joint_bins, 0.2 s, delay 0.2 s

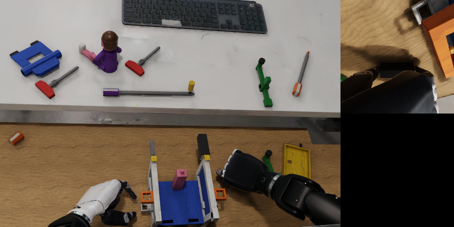R joints -24 -26 49 7 -82 -5 21, 402 -91 -107, 23 -10 -97, 43 90 1, 58, tips -22 79 170, -24 151 176, -27 102 120, -46 104 116, -64 103 111. L joints -2 30 -27 -2 22 8 -13, 319 152 -84, 4 -73 -69, 100 7 -1, 31, tips -6 90 165, -5 141 175, 7 99 121, 26 105 118, 44 109 116. Camera 8 192 713, 57 -13 -81, -2 -99 14

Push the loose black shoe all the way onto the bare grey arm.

127 124 126 114 132 127 140 33 128 128 128 128 128 128 128 128 128 128 128 128 128 128 128 128 128 128 128 128 128 128 98 128 128 128 128 128 128 128 128 128 128 128 128 128 128 128
